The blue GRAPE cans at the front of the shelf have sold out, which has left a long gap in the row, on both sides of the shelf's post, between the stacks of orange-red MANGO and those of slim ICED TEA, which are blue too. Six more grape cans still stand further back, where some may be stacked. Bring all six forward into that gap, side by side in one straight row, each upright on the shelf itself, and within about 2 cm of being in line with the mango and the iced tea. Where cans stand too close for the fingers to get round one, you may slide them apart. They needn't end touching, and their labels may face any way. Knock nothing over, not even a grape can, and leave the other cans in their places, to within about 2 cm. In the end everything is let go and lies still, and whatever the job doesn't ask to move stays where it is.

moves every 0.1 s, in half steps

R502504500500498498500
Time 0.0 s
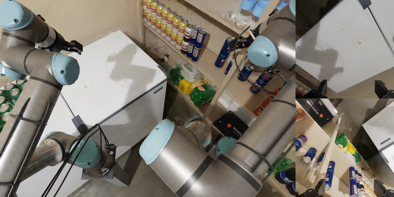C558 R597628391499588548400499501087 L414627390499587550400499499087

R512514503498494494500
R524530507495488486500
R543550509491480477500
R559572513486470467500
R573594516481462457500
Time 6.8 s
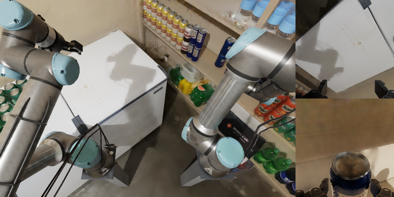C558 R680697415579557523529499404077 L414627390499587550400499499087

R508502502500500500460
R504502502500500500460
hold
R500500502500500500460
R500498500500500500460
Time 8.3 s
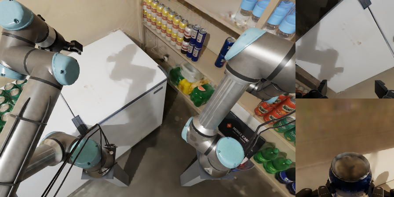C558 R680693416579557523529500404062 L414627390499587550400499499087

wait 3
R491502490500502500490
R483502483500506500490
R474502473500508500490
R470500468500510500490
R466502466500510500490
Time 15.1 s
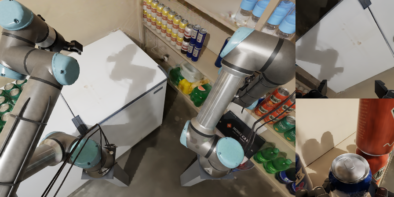C558 R666726386578557473467500406070 L414627390499587550400499499087

hold
hold
R492490502
R486480505
R478472507500498500500
R474466508500496502500
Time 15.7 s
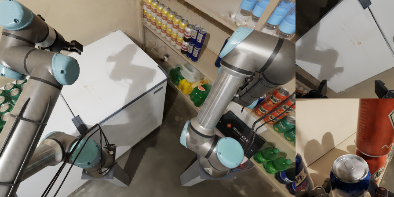C558 R665724387578557473467499405070 L414627390499587550400499499087

R472464508
R473462510
R473462510500496502500
R475460510500488502500
R477460509502480504500
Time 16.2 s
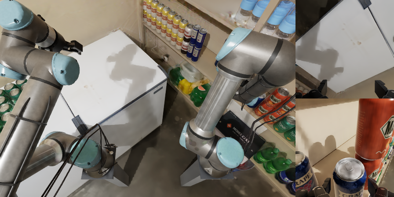C558 R661718388578558475470499405070 L414627390499587550400499499087

R480464507502478506500
R485464509502472508500
R488464509502466508500
R495464512501460510500
R499464514501454512500
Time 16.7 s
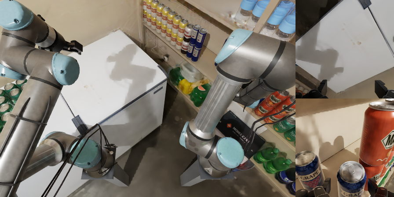C558 R659712390578561488485499401070 L414627390499587550400499499087

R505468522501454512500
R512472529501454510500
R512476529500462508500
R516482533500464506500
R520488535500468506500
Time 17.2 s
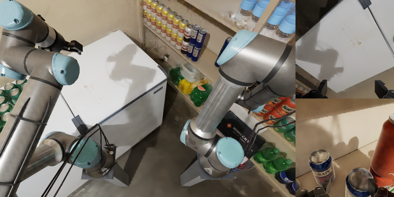C558 R660709394575565505508499400070 L414627390499587550400499499087

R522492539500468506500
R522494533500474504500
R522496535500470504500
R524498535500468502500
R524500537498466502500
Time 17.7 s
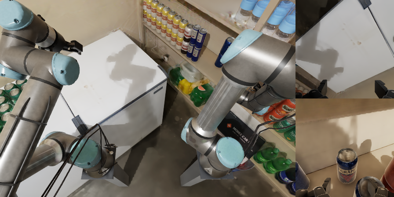C558 R663708399572567517523500403070 L414627390499587550400499499087

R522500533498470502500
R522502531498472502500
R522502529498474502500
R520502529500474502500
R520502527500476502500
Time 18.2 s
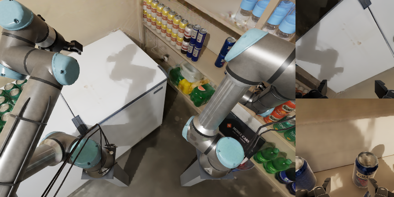C558 R666708404568568526536499407070 L414627390499587550400499499087

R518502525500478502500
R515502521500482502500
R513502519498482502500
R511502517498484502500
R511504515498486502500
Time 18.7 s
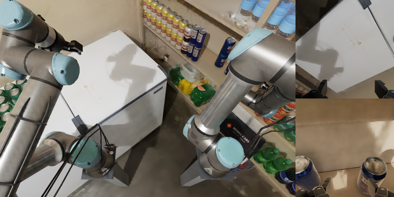C558 R668708407564569534547499412070 L414627390499587550400499499087

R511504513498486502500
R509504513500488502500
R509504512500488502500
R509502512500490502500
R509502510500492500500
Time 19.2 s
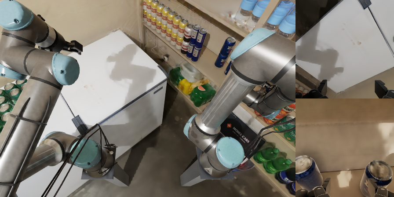C558 R670708409561570537552500415070 L414627390499587550400499499087

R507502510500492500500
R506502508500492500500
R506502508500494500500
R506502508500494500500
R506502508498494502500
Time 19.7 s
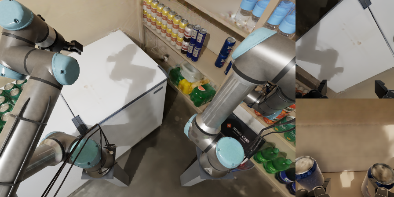C558 R670708411560570539555500417070 L414627390499587550400499499087

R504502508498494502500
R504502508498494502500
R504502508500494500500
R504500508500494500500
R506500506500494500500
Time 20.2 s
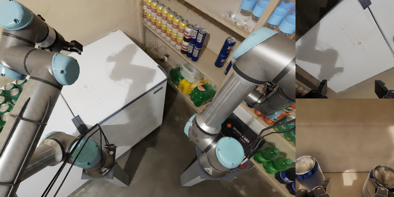C558 R671708412558570541558500418070 L414627390499587550400499499087

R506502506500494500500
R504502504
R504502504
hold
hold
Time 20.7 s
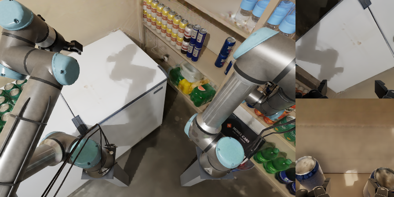C558 R672708413557570542560500420070 L414627390499587550400499499087

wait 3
R506502494500516502504
R513502489498532502500
R519504483498546502500
R525506478498554502500
R523506479500556502500
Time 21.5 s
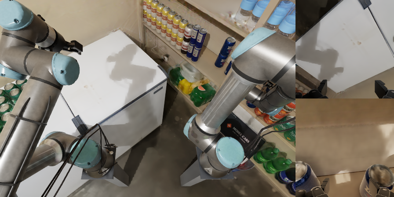C558 R674709411562571532546500411074 L414627390499587550400499499087

R521506481500558500500
R521508477500552500500
R522508473500544500500
R524510467500538500500
R520508471500528500500
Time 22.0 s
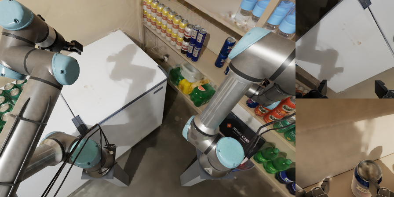C558 R678711407568572515522500402074 L414627390499587550400499499087

R522512471500530502500
R524514471498532504500
R522514473498532506500
R525516474498536508500
R523516477498538508500
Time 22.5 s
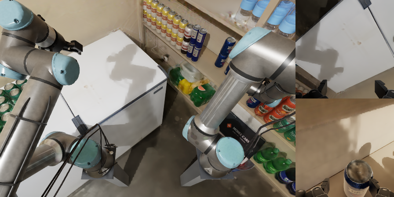C558 R681713403568574503506499400074 L414627390499587550400499499087

R519514483500532508500
R519514483500534508500
R517512485500532508500
R517512487500532508500
R517512487500532508500
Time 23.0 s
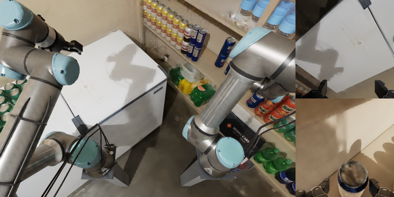C558 R684715400564576493490499401074 L414627390499587550400499499087

R515512489500532508500
R515512489502530508500
R513510491502528506500
R512508491502522504500
R510506493502520504500
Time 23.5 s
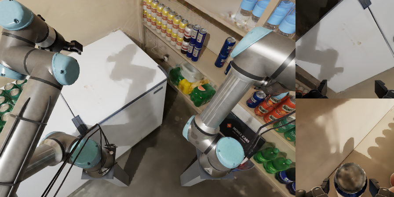C558 R686717399559579483473500404074 L414627390499587550400499499087

R510506493500518504500
R508506494500518504500
R508506496500518504500
R508506496502516504500
R508506496502514504500
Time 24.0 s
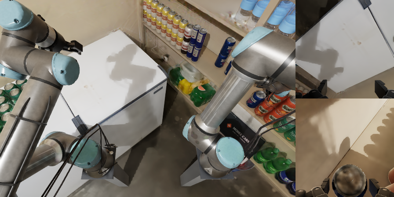C558 R687718398555580479465499406074 L414627390499587550400499499087

R508504496502514504500
R506504496502514504500
R506504496500512504500
R504504498500510502500
R502502498500506502460
